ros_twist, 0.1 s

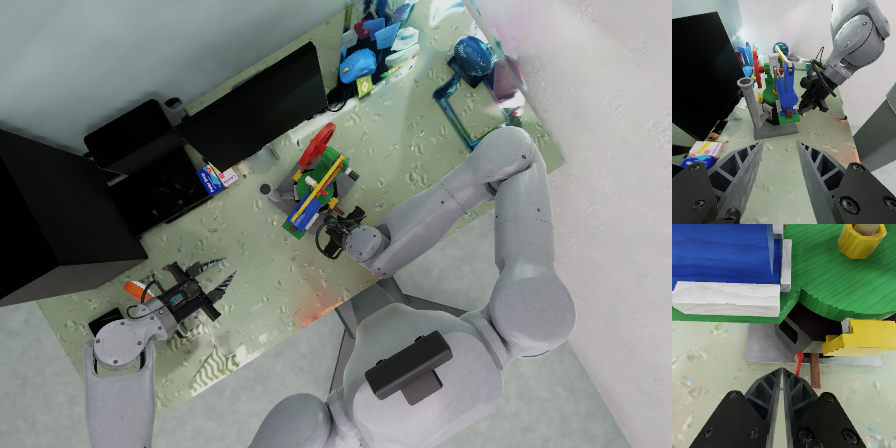R 298 -9 58, 47 19 -86, 38 -92 0, 0. L 315 231 249, 17 -80 -58, -98 -21 0, 34. Camera 247 5 1154, 4 -2 -100, -50 -87 0

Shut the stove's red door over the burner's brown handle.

right_twist: {linear: {x: 0.010, y: -0.045, z: -0.003}, angular: {x: 0.00, y: 0.00, z: 0.00}}
right_gripper: {position: 0.000}
left_twist: {linear: {x: 0.000, y: 0.000, z: 0.000}, angular: {x: 0.00, y: 0.00, z: 0.00}}
left_gripper: {position: 0.035}
